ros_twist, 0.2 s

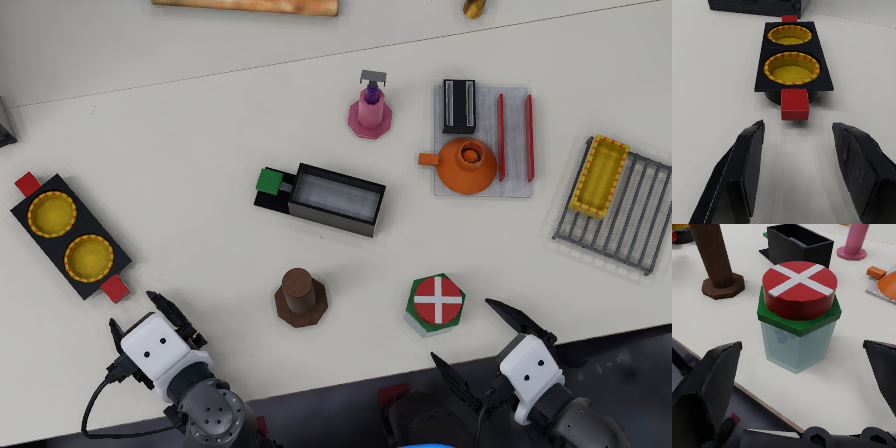R 180 -127 52, 80 50 -34, 53 -85 0, 76. L 274 221 35, 81 47 -34, 50 -86 0, 45. Camera 77 36 958, 26 -5 -96, -20 -98 0

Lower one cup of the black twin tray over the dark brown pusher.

right_twist: {linear: {x: 0.000, y: 0.000, z: 0.000}, angular: {x: 0.00, y: 0.00, z: 0.00}}
right_gripper: {position: 0.077}
left_twist: {linear: {x: 0.054, y: 0.028, z: -0.022}, angular: {x: 0.00, y: 0.00, z: 0.00}}
left_gripper: {position: 0.044}
